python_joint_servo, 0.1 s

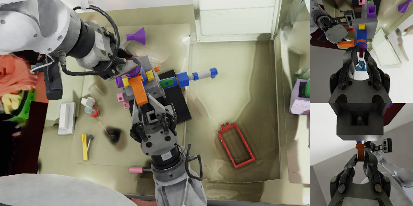R joints 80 88 -120 -82 87 -8 71, 311 -18 257, 66 25 71, -38 92 3, 19. L joints -71 -95 65 -111 131 24 12, 368 6 307, 12 -34 -93, 94 35 -1, 15. Camera 105 -205 847, 31 25 -92, 11 -97 -23
right.servo_j([1.400, 1.537, -2.087, -1.432, 1.510, -0.140, 1.233])
right.gripper.move(0.019)
left.servo_j([-1.234, -1.665, 1.131, -1.942, 2.283, 0.417, 0.204])
left.gripper.move(0.015)

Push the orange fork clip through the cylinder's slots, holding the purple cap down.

right.servo_j([1.409, 1.541, -2.087, -1.427, 1.510, -0.138, 1.230])
right.gripper.move(0.000)
left.gripper.move(0.014)
